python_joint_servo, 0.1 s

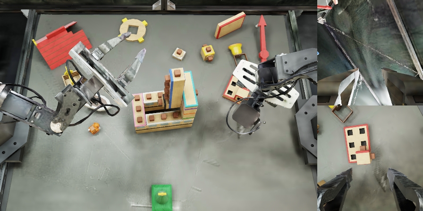R joints -4 -15 42 -18 66 -51, 77 -236 118, 25 -4 -97, -53 -84 -11, 53. L joints -19 -6 38 -79 -73 -94, 89 64 305, 79 -61 -1, 54 69 49, 36. Camera -267 12 839, 38 0 -92, 1 -100 0
right.servo_j([-0.064, -0.260, 0.727, -0.316, 1.151, -0.898])
right.gripper.move(0.053)
left.servo_j([-0.333, -0.099, 0.663, -1.383, -1.272, -1.632])
left.gripper.move(0.036)

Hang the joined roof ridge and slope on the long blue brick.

right.servo_j([-0.081, -0.182, 0.685, -0.311, 1.163, -0.989])
right.gripper.move(0.054)
left.servo_j([-0.349, -0.094, 0.615, -1.456, -1.292, -1.711])
